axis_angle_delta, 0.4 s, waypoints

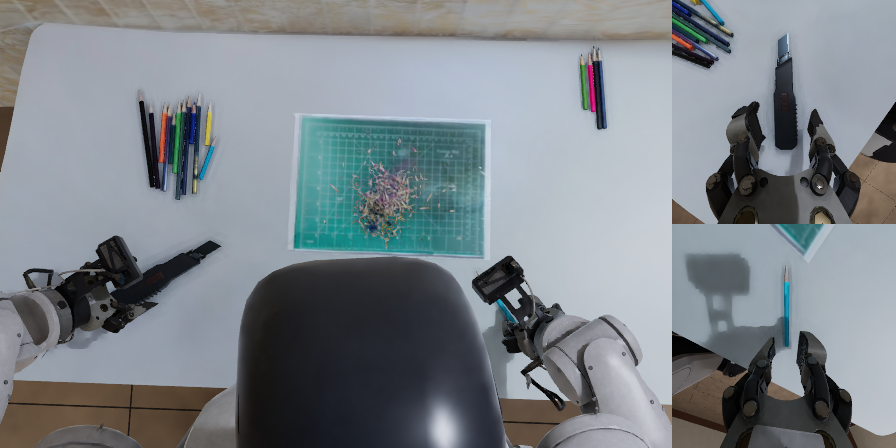R 188 -268 42, 25 17 -95, 55 -84 0, 31. L 250 305 47, 33 -56 -76, -87 -50 -1, 62. Camera 128 7 1313, 16 0 -99, -2 -100 0

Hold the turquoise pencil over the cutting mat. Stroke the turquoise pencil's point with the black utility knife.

right position: 0.4 -0.1 -3.2; gripper: 3.0
left position: 0.0 -0.2 -3.1; rotation: -0.41 0.38 0.83 0.6; gripper: 6.2
